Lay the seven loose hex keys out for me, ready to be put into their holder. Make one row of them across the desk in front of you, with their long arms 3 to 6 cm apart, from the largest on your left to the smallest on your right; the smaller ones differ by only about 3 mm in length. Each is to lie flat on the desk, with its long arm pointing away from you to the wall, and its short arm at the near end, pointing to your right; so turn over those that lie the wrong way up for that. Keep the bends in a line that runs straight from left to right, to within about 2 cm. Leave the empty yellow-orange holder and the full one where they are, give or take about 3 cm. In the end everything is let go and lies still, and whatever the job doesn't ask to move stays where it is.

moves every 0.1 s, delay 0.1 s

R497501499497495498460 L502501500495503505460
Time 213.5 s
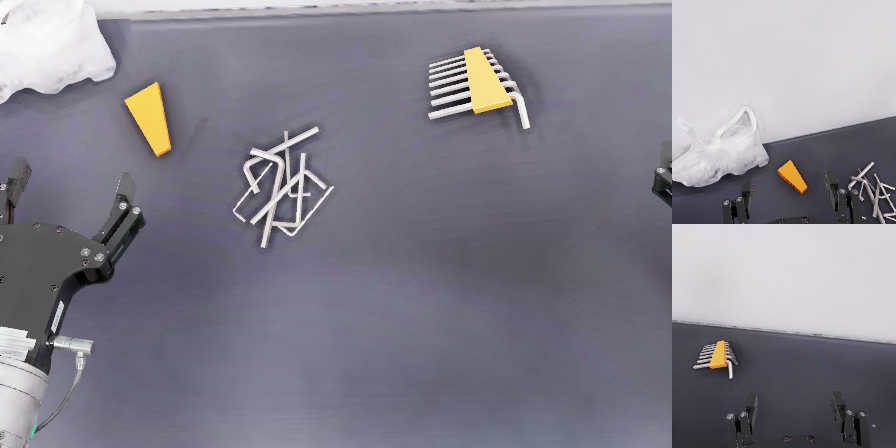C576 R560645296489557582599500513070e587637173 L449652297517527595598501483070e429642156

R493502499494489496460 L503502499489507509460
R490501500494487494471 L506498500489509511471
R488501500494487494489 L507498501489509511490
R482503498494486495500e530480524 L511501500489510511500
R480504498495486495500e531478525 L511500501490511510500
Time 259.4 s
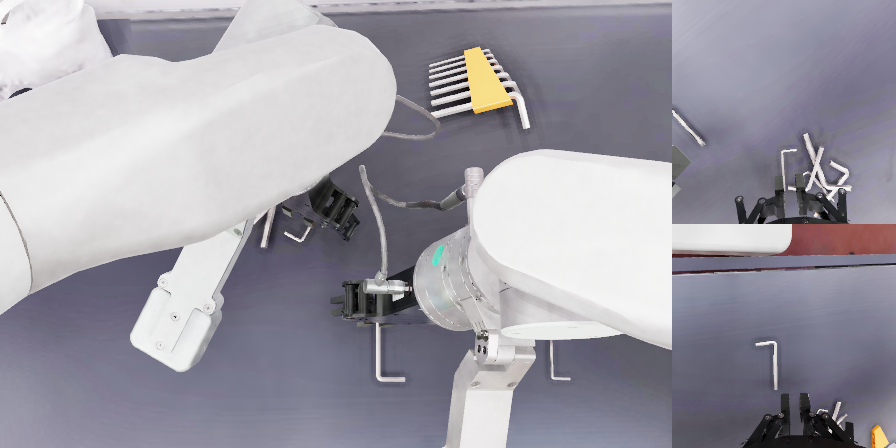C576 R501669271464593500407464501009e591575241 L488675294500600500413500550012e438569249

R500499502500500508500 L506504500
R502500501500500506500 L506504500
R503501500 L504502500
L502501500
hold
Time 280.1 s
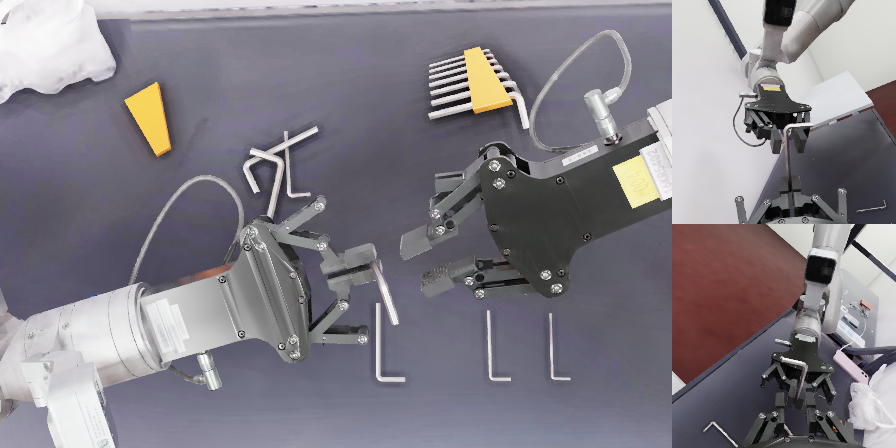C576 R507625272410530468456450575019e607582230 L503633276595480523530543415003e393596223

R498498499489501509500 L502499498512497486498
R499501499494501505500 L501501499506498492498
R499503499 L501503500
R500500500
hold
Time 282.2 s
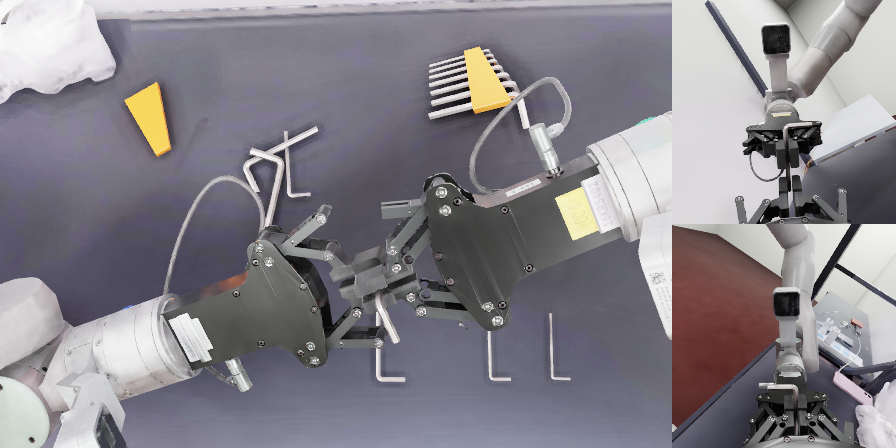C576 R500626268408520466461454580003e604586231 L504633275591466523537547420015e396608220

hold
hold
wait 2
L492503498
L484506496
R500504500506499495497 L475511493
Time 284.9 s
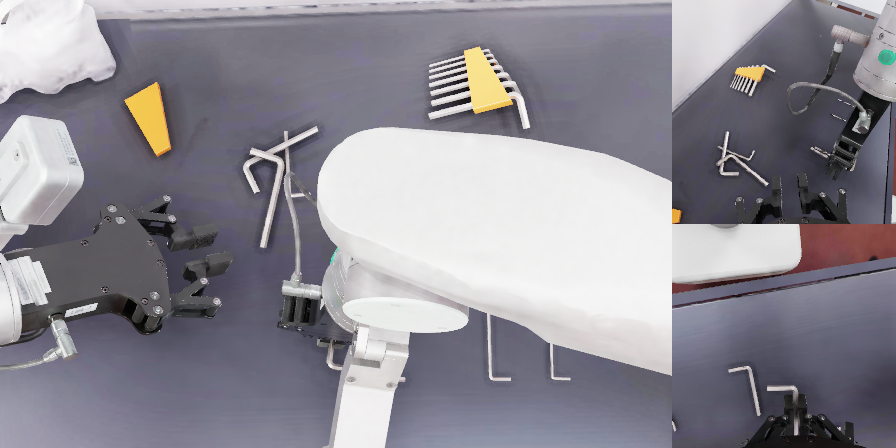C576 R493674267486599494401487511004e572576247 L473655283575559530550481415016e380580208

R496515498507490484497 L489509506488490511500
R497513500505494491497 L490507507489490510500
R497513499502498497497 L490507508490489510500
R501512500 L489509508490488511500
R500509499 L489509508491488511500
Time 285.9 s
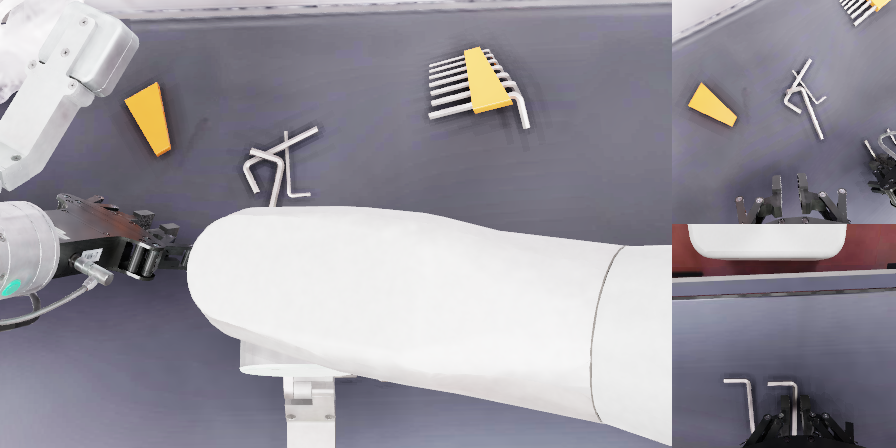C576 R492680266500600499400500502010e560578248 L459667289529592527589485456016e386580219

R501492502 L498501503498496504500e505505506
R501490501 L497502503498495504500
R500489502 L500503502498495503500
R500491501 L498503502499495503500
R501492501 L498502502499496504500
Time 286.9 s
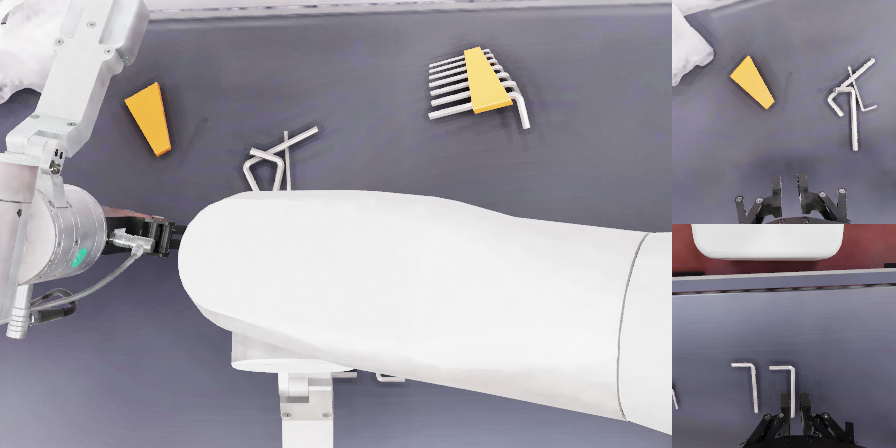C576 R492674267500600500400500502010e561574248 L457669291506597525598499479016e393581228

hold
hold
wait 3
R500499501500500507500 L505500501
R499498502500500515500 L510500502499501500500
R503497504499500518500 L519502503498501501500
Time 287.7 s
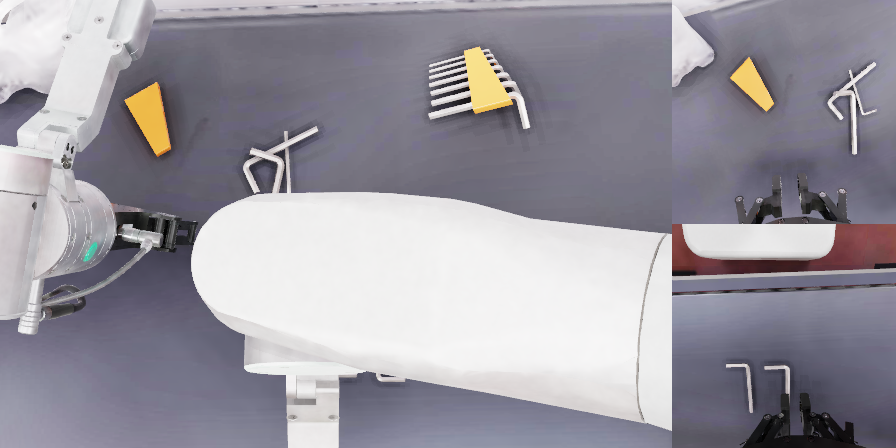C576 R491674267490599501401490501010e567575248 L458669291506597524598499479016e396581230

R503497503499500518500 L525503504
R503496504499501517500 L528504504498500500500e519514515
R503495504498501517500 L525506503e518516513
R503495506499501518500 L524508502498501500500
R503495506499501518500 L521507501498501500500
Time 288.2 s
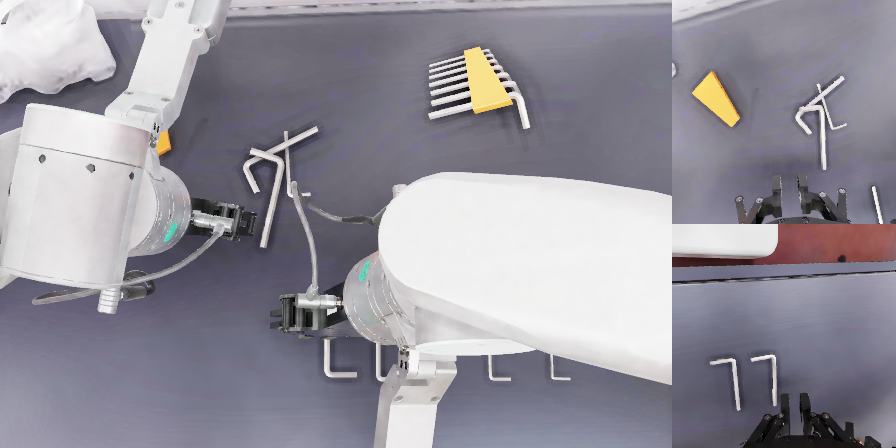C576 R490670270455589500411455501010e585577243 L471671293505598521598500478016e404585236

R504498502499501510500 L512504501
R503499502499501510500 L509504501499500500500
R499497502499500513500 L510504502e509512504
R504501502499501510500 L509504501499500500500e508512503
R503501501499501509500 L508504500498500500500
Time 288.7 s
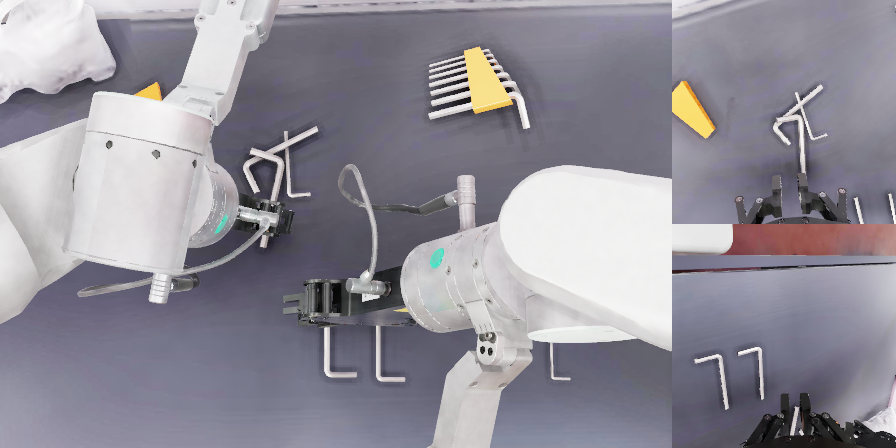C576 R490668271440580501420440501010e593581239 L476673293504598520598500478016e409588239

R501501500499500511500 L507504500
R502502501499501511500e513515490 L508503500
R503503500499501506500 L504502500
R502503499 L504503501498500500500
L506504501
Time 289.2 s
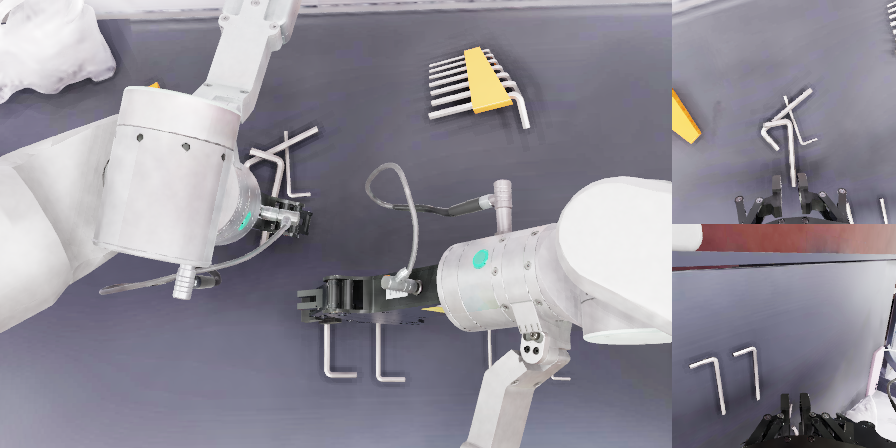C576 R490668271430571500429430502010e597585236 L478674294504598518598500478016e412590240

L506503500e506509501
L503502499e503509499
hold
hold
hold
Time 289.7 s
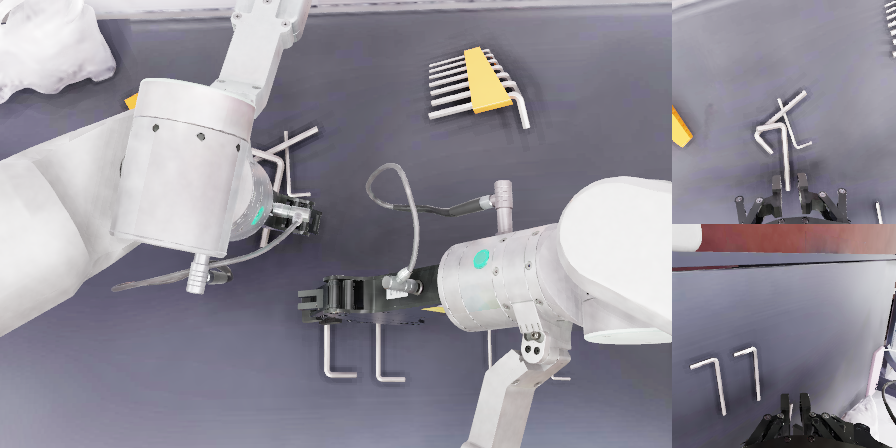C576 R490668271430571500429430502010e597585236 L480675294504598517598500478016e414592241

hold
L500508502
L500516504
L500515502
L499511500
L500507500
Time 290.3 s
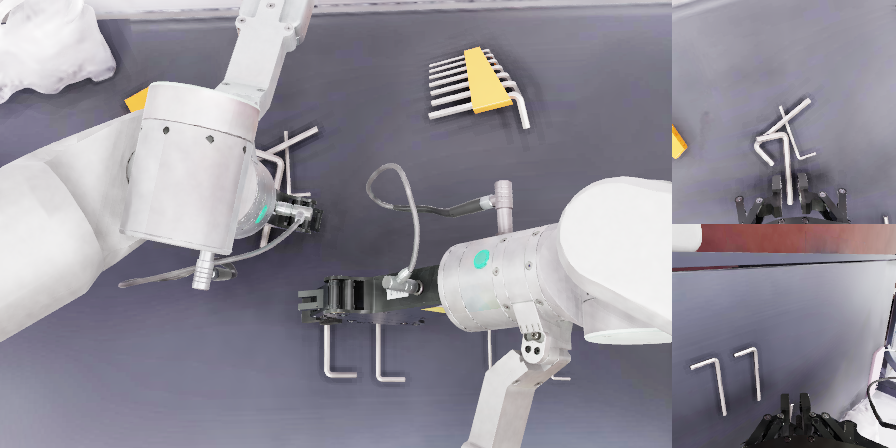C576 R490668271430571500429430502010e597585236 L480680295504598517598500478016e415594241

L500507500e502511498
L500505500e502511497
L501505499
L500503500500500500484
L500503500500500500484
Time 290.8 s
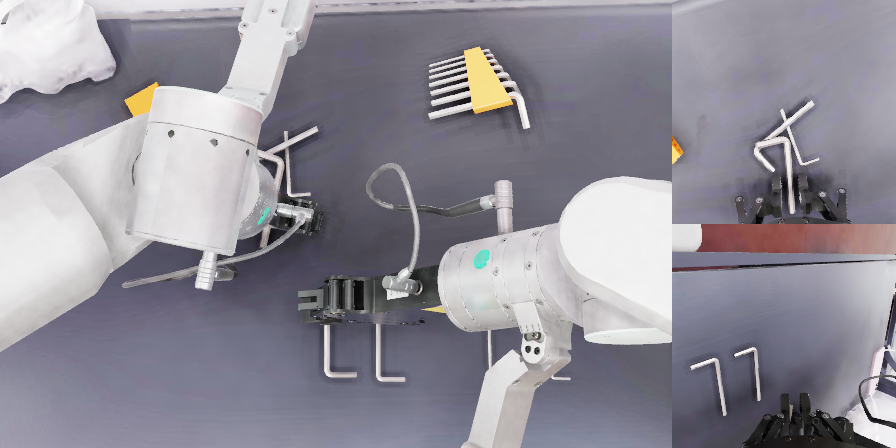C576 R490668271430571500429430502010e597585236 L480682296504598517598500478009e416597240

L500503500499500500492
L500502499
L500498498
L500494498
L500484499
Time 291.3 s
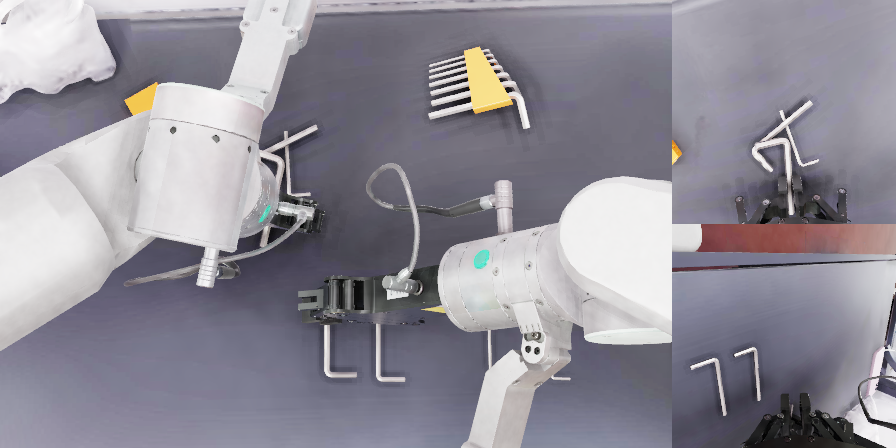C576 R490668271430571500429430502010e597585236 L480682295504599516598500478005e416597240

L500475501e495494499
L500481502e496497499
L501493501
hold
hold
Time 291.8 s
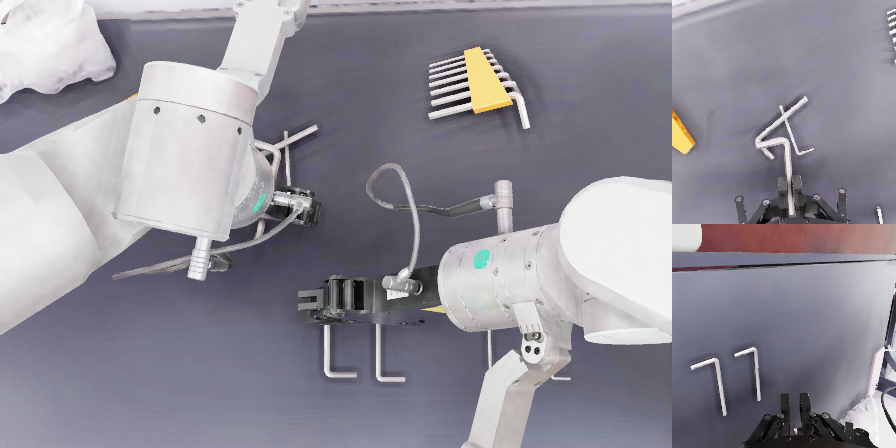C576 R490668271430571500429430502010e599585235 L480675296504599516598500478005e415595240

hold
R510498500
R520496500
R532495502 L500500500501519503496
R537495502 L500500500502538507496
R531496503 L499499500501533507496
R530496502 L500499499501535506496
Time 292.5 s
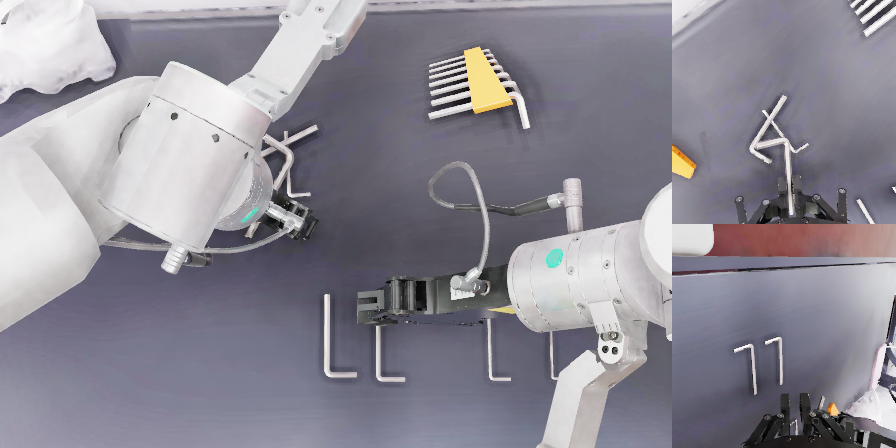C576 R505666271430571500429430501010e607582229 L480676295504598517579507440005e415591241

R533496501 L501499501502543507496e506459512
R528498502 L497499500501538508496e508453513
R527498503 L494499499501549512496e517436515
R529497501 L492498500502560514496e523431513
R531499502 L490497499502570516496e526435510
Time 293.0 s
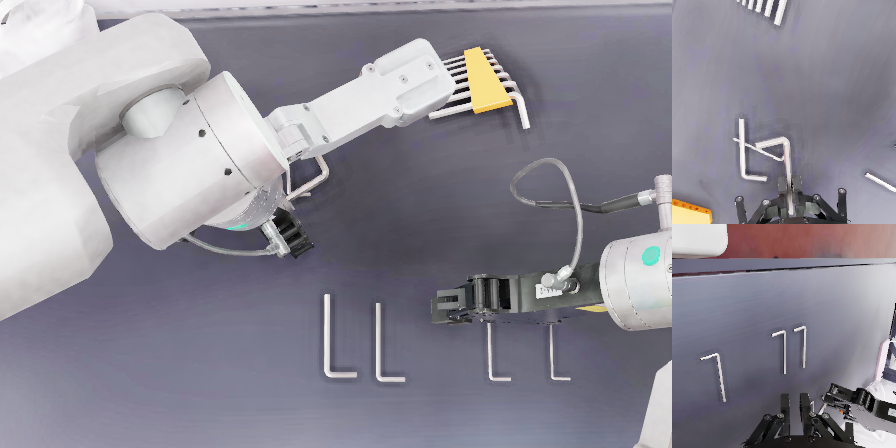C576 R517665270429571500429430501010e613580224 L483676296508598518537514408005e419579244

R528500503 L485498497502574518496e524447506
R524500502e511502487 L483498496502572519496e518462502
R522500502e510502488 L487499498503563516496
R519501501 L495499500503556512496
R517501501 L497499500502555511496e501497500
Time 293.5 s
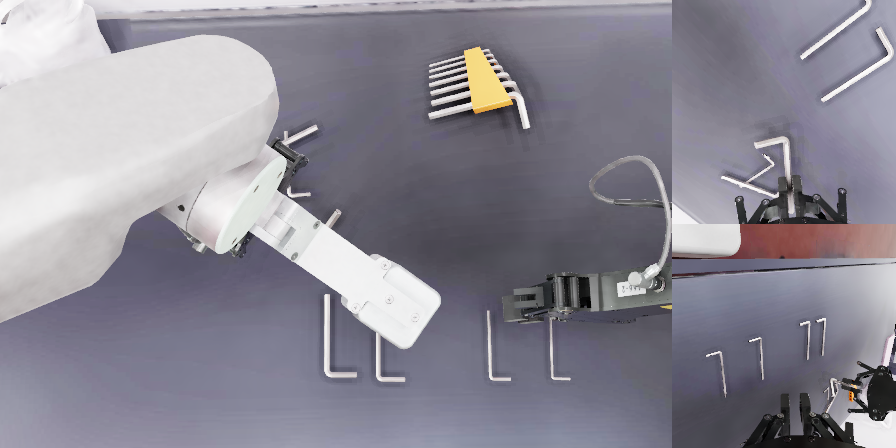C576 R530665271430571500429430501010e618579218 L480675296504598518419513442005e427562246

R514500501 L493498492496538510496e496505500
R513501501 L492498484492519508496
R511501501 L490496478492513508496
R509501501 L486496472492513508496
R506501500 L488498476494510505496e486506497
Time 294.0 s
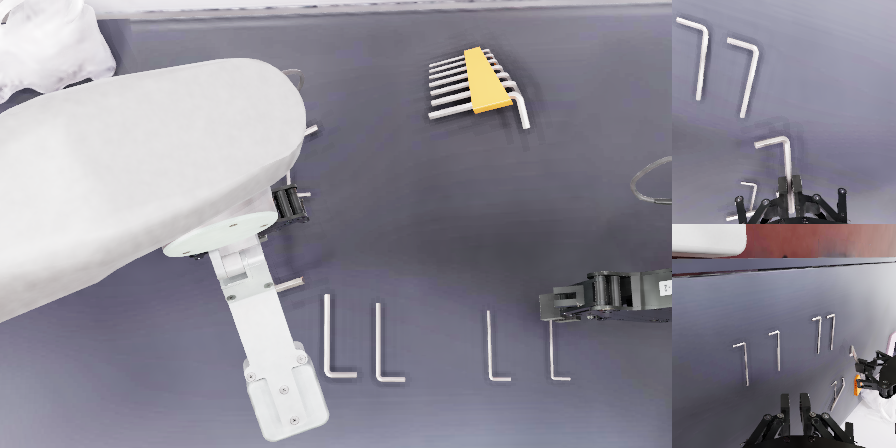C576 R535666271430571500429430501010e619579215 L474674286493600505403495474005e426562246

R503501500 L487501476493510505496e484511497
L488504469490512505496
L491503478493509504496
L493505486493510504496
L493507488490513506496
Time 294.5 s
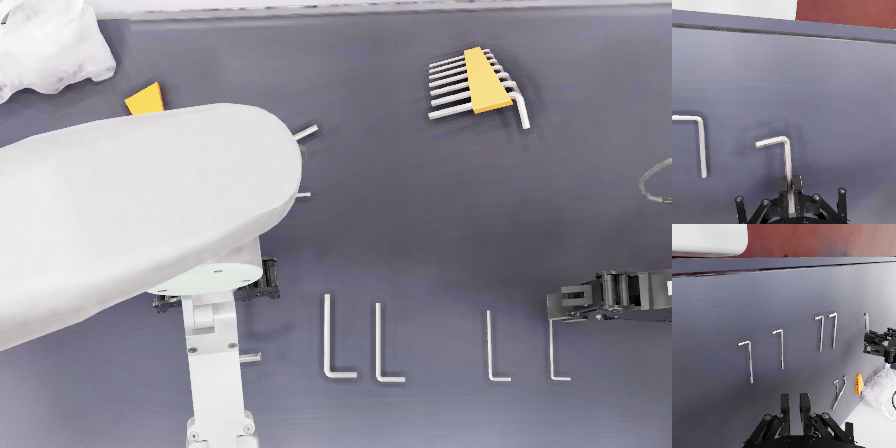C576 R535666271430571500429430502010e620579215 L469676275485599493401485494005e425564246

L495512493494509504496
L498514499498502501496e503514503
L498512500
L500509500
L500504500500501500514
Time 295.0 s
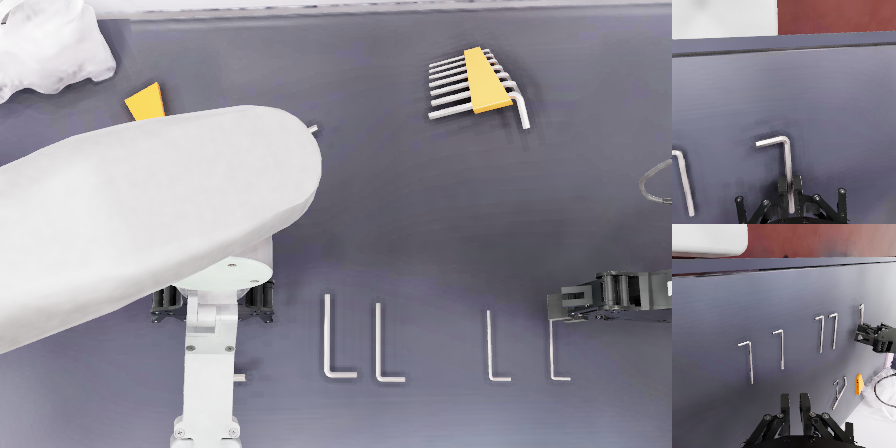C576 R535666271430571500429430502010e620579215 L468681274482598490402482499006e427568247

L500501500500501500508
L500500500500501500505
hold
hold
hold
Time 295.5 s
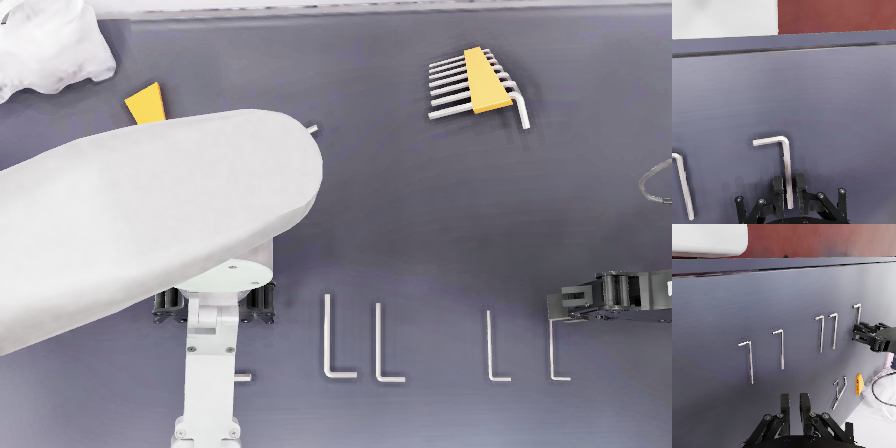C576 R535666271430571500429430502010e620579215 L468681274482598490402482500013e427567247

L501496501
L502491501
L502488501
L501489501
L500491501
L500491501
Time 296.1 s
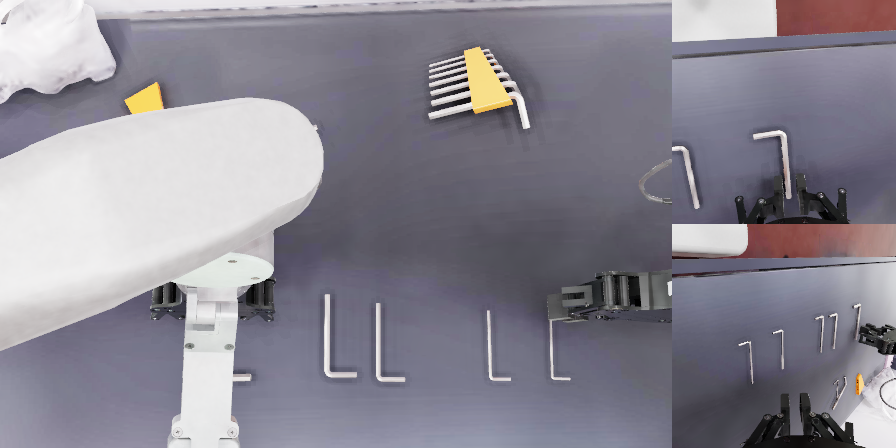C576 R535666271430571500429430502010e620579215 L469677274482598490402482500013e426566247

L500491501
L500491501
L501493500
L501496500
hold
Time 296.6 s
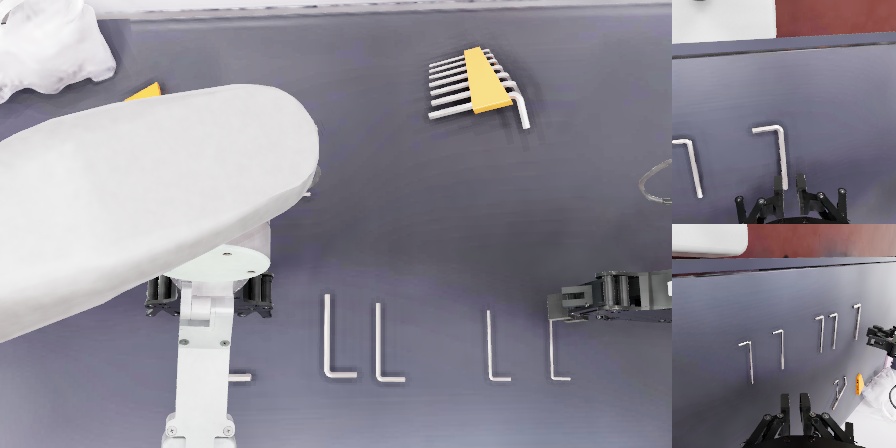C576 R535666271430571500429430502010e620579215 L469674274482598490402482501013e426564246

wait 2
L501499504500506498500
L502499508500514496500
L503499516500517495500
L504499520500516495500
L506500526500516495500
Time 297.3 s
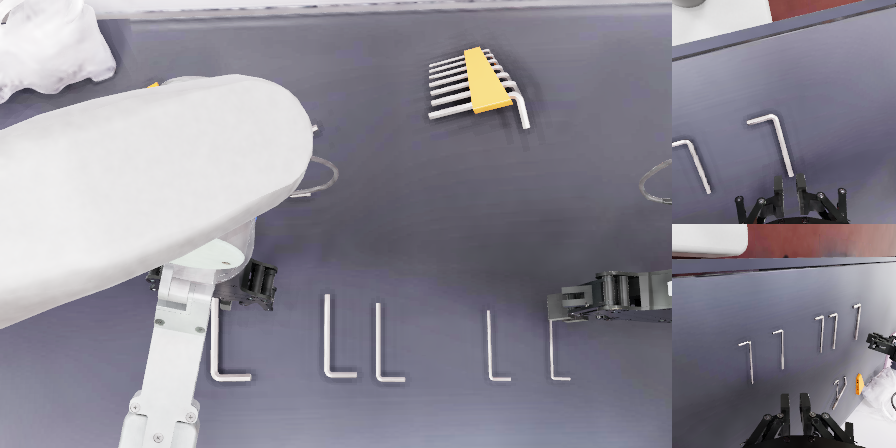C576 R535666271430571500429430502010e620579215 L470673281487599494404489526013e426566247

L508501528500517495500
L508503530500516495500
L508504529500516495500
L507504527501516495500
L508505523501516495500
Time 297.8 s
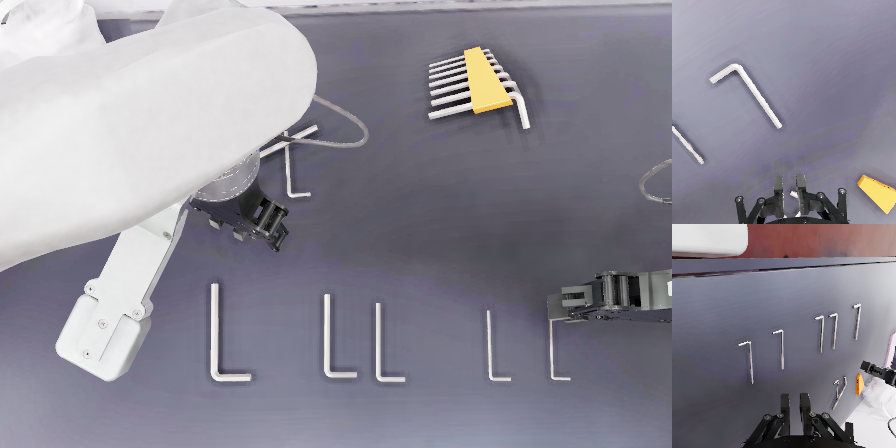C576 R535666271430571500429430502010e620579215 L474673296494600498417496555013e429572248

L507505519500516495500
L507506516500515495500e510502503
L502503510501510498500
L501502510501510498500
L502502511502512497500
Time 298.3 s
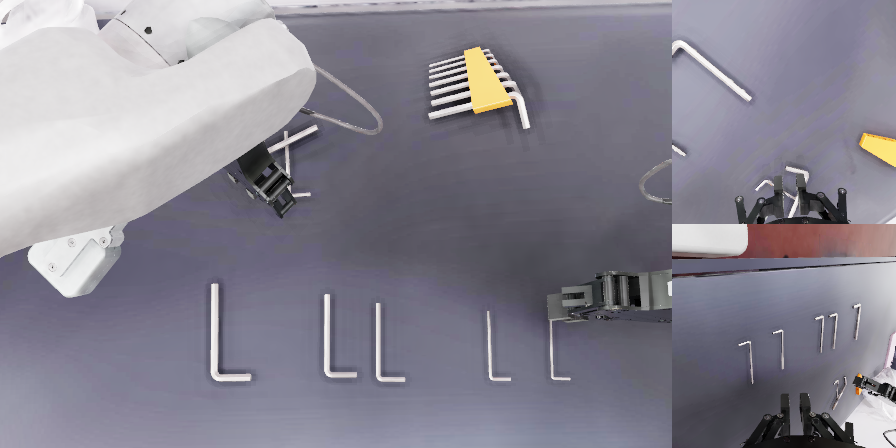C576 R535666271430571500429430502010e620579215 L477675302501600499430501572013e432575249

L500502509502510498500e513486502
L500502507502510499500e513485502
L497501510502511500500
L498502509502511499500
L499501506502506500500
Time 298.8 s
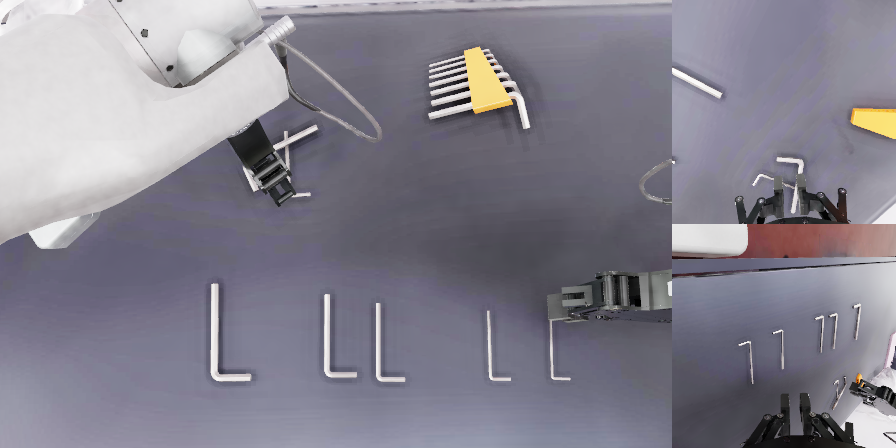C576 R535666271430571500429430502010e620579215 L478676306505600502445502584013e435571249

L500501505502509499500
L501501507503515497500
L498501505502510499500
L498501502e494506499
Le494507499
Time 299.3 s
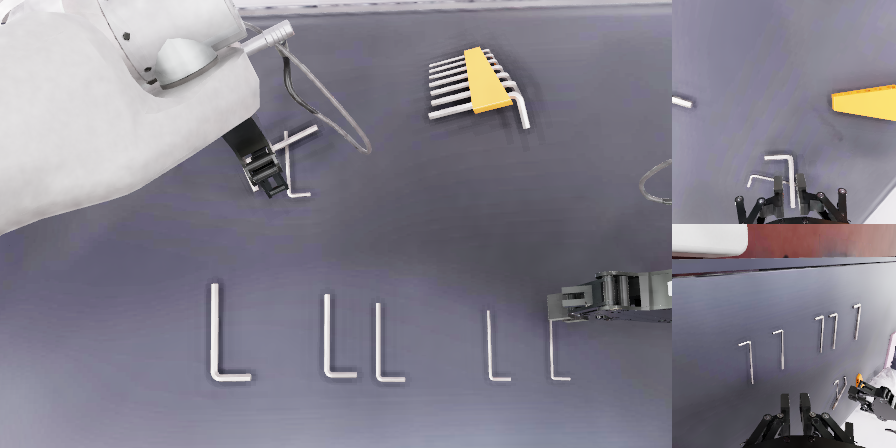C576 R535666271430571500429430502010e620579215 L478676308507600504458499591013e435570249

L502501498
hold
hold
hold
hold
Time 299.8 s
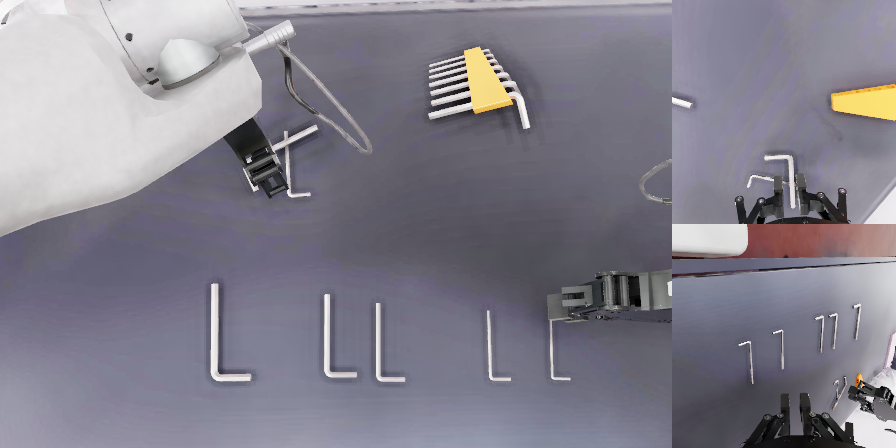C576 R535666271430571500429430502010e620579215 L478677308508600504458500591013e435572249

L500505502
L500510503
L501512502
L500510500
L500507499
L500506500e497509499
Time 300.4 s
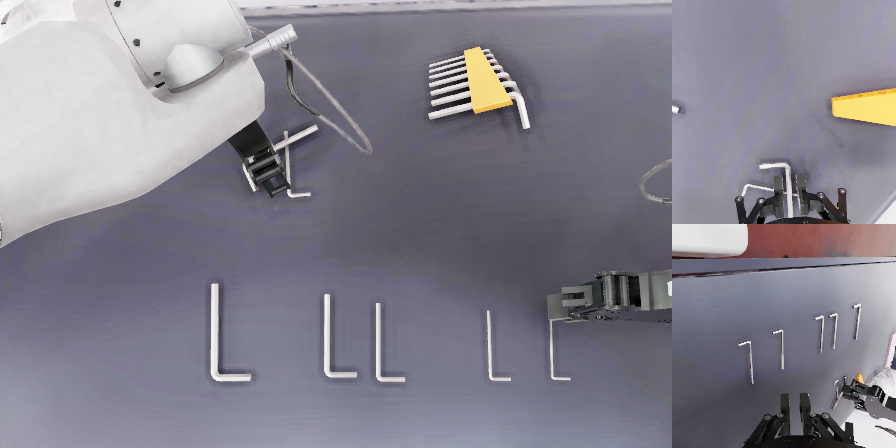C576 R535666271430571500429430502010e620579215 L478680308508600503458500591013e436575249

L501505500e497509499
L502505499
L501504500500500499488
L501503500500500500488
L501502500500500500494
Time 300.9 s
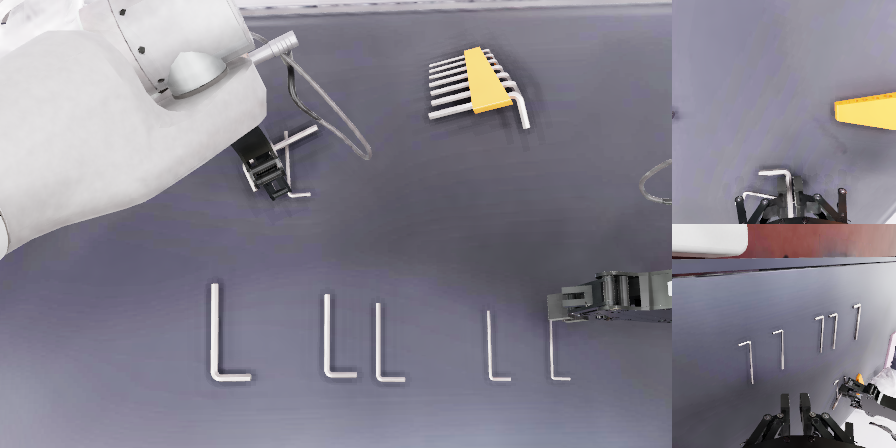C576 R535666271430571500429430502010e620579215 L479682309508600504458500591004e435577249

hold
L500498499
L500495499
L500484499
L500475500
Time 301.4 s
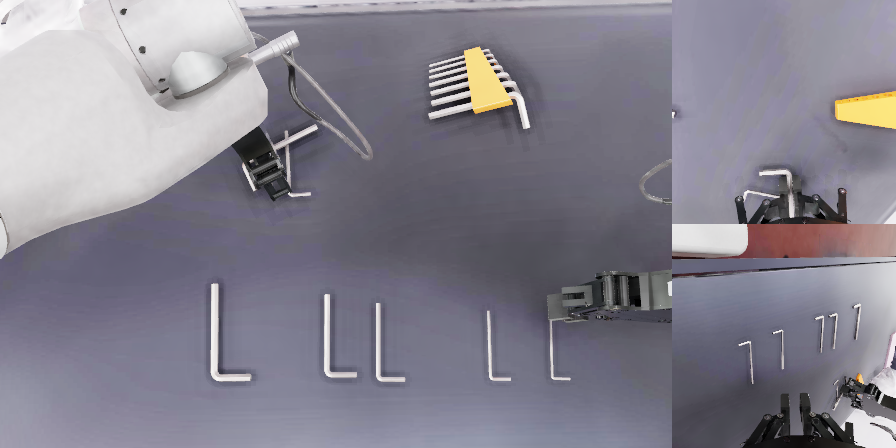C576 R535666271430571500429430502010e620579215 L478680308507600503458500591004e435576249

L501481501
L501492501
hold
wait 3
L501499496499492500497
L501499491498484500497
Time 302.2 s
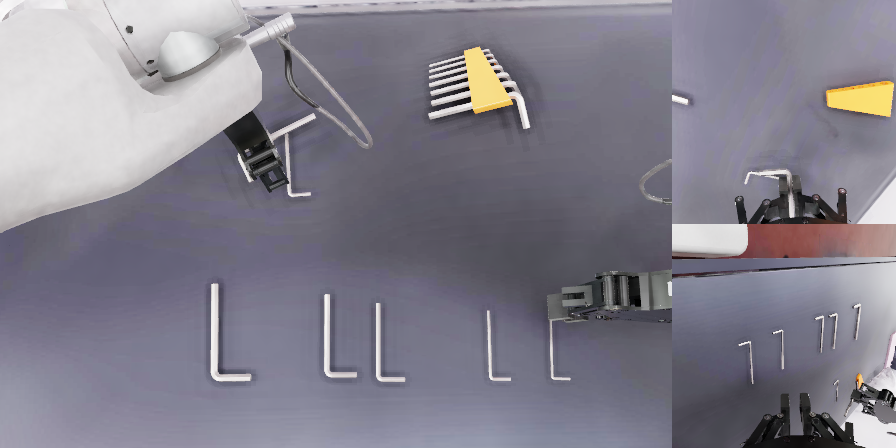C576 R535666271430571500429430502010e620579215 L478675308507600504451500587004e431574249

L502500482498482500497
L503500476498482500497
L504499469497482500497e479504494
L505500465497481500497e482495494
L501500464498481501497
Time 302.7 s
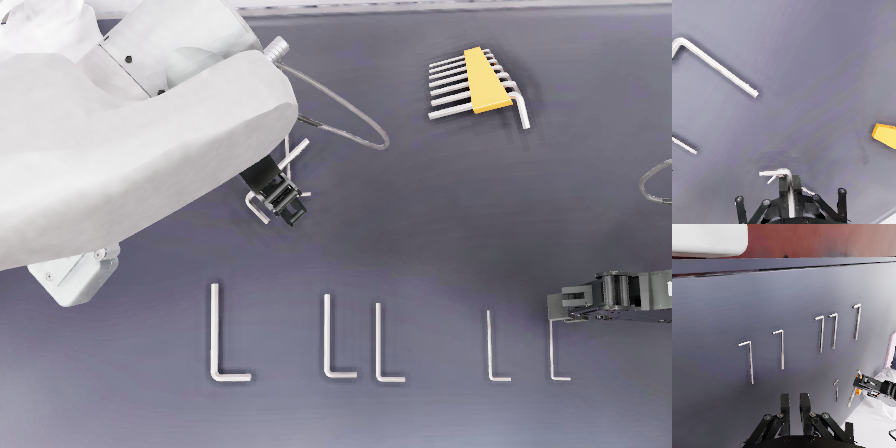C576 R535666271430571500429430502010e620579215 L480675295506600502424503565004e423575247

L499500463499481502497
L499501464499482502497
L500502465499482502497
L499503466499481502497e492489496
L500504465499482502497
